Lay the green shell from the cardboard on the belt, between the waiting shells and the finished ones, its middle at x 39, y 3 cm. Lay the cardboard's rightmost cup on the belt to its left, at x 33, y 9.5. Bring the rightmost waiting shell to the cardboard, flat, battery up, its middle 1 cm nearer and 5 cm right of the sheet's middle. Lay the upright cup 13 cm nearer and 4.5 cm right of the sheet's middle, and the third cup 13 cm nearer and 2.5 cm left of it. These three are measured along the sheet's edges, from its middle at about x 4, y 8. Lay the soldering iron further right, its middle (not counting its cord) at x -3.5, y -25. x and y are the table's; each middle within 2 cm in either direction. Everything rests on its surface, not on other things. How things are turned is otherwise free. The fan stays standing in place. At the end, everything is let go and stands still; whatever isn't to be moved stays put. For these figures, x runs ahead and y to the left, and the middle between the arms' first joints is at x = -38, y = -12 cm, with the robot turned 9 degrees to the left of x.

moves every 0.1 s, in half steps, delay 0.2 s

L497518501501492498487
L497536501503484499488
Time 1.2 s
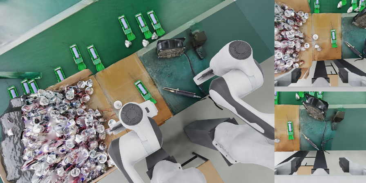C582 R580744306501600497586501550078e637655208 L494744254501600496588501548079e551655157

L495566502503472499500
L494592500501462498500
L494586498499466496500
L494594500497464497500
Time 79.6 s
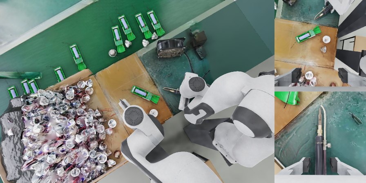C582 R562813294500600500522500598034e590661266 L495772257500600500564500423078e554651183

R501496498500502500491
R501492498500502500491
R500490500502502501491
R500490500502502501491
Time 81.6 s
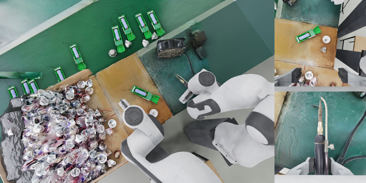C582 R573805298500600501570500571021e599655260 L495772257500600500564500423078e554651183

R513530498498518499500
R510534495498512499500
R508536494498508499500
R508536496498508499500
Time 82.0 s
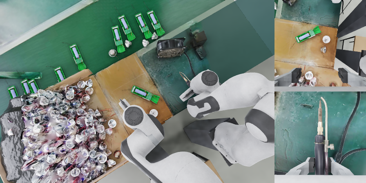C582 R575807299500600501577500563021e599656262 L495772257500600500564500423078e554651183

R506532500498508499500
R504526501498506499500
R501520503
R499516502
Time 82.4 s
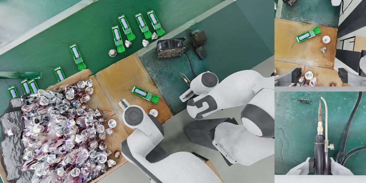C582 R576810298500600501579500562021e597658265 L495772257500600500564500423078e554651183

R499514504
R499514502
R501514503
R503512503
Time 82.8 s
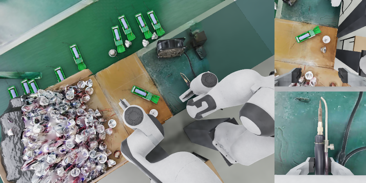C582 R575810298500600501580500560021e596659266 L495772257500600500564500423078e554651183

R503508503
R503504503
hold
R500496500
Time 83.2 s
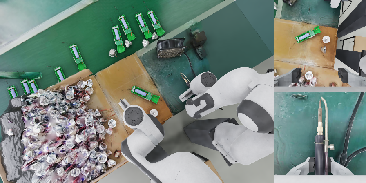C582 R576812298500600500580500560021e595660268 L495772257500600500564500423078e554651183

R498494499
R498494499
R500494500
R501494498
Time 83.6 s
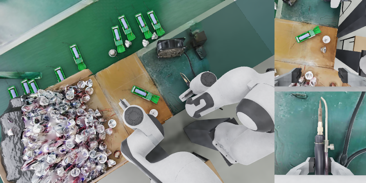C582 R576812299500600500580500560021e595660269 L495772257500600500564500423078e554651183

R501496498
R501496498
R501496498
R501496498
R501496498
R501496498
R501496498
R501496498
R501496498
R501496498
R501500498
R501504498
R501504498500500500520
R501504498500500500520
R503504497500500500514
R503504497
R503504497
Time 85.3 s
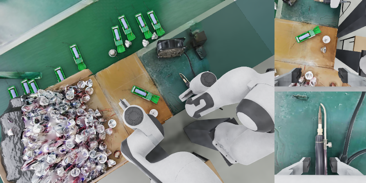C582 R575812299500600500579500561041e595660268 L495772257500600500564500423078e554651183

R503506497
R503486497
R503466499
R503424499498500499538
R503386499498500499538
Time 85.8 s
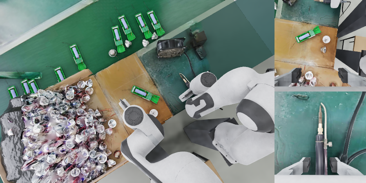C582 R575812299499600501579500561041e597658266 L495772257500600500564500423078e554651183

R498352495500500500525
R494332485
R498348480
R504370482
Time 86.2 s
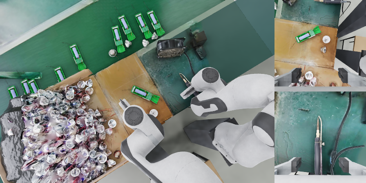C582 R575796301502600500579499561079e610652252 L495772257500600500564500423078e554651183

R509420486
R511462491
R514492496
R515506499498504493500e509500510
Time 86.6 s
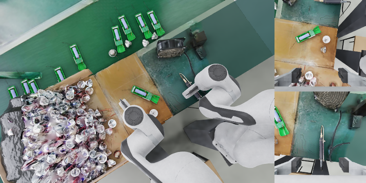C582 R574779298497600501579502562079e628649235 L495772257500600500564500423078e554651183

R514508503498504493500
R511506504498504495500
R503504503
hold
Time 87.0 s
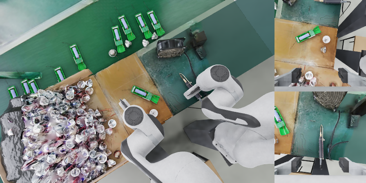C582 R576780298499600500580501560079e631649234 L495772257500600500564500423078e554651183

R496500501
R495500502
R496498505
R498498506
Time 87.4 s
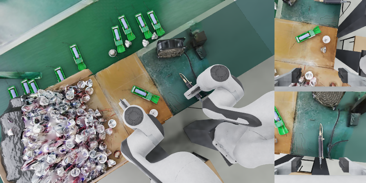C582 R576780298499600500580501560079e632649234 L495772257500600500564500423078e554651183

R500500506
R501502504
hold
hold
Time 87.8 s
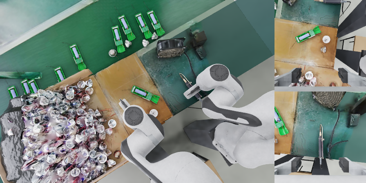C582 R575780298499600500580501560079e632649235 L495772257500600500563500423078e554651183

hold
hold
hold
hold
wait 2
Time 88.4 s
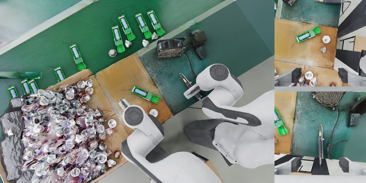C582 R576780298500600499580500560079e631649235 L495772257500600500563500423078e554651183

hold
hold
hold
hold
